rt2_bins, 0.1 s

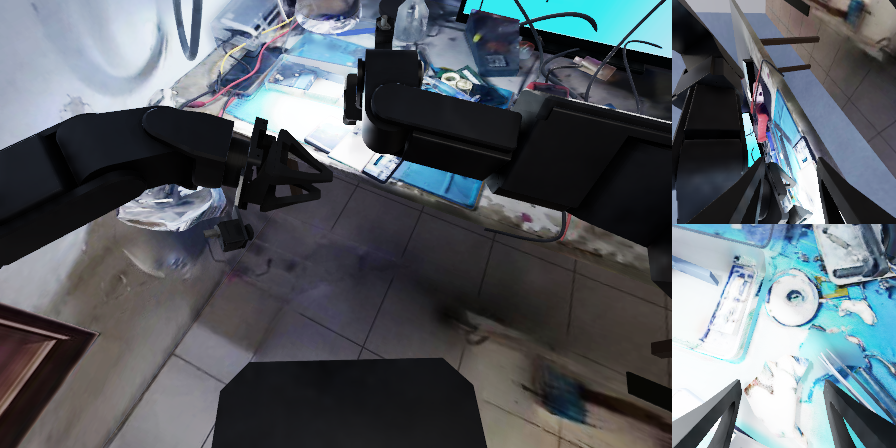R 651 -53 21, 61 -5 -79, -7 -100 1, 63. L 454 43 73, -1 -92 -40, 5 40 -92, 40. Base. Camera 219 23 374, 51 -1 -86, -2 -100 0

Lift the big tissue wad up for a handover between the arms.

0 127 128 126 129 129 127 93 128 128 128 128 128 128 154 128 128 128
